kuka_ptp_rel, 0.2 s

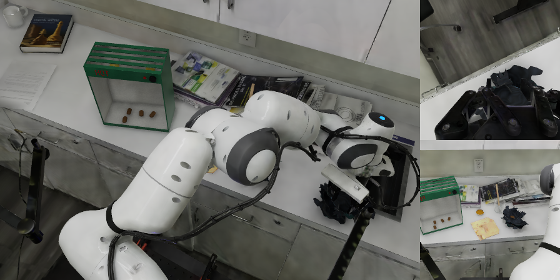R joints -13 56 -25 -81 15 124 -17, 559 -383 126, -22 -4 -97, 37 92 -12, 55. Camera -135 -285 1227, 52 28 -80, 47 -88 0

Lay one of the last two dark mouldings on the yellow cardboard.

PTP_REL {A1 0.12, A2 -0.09, A3 -0.04, A4 -0.10, A5 -0.02, A6 0.10, A7 -0.10}
GRIP(55.7)
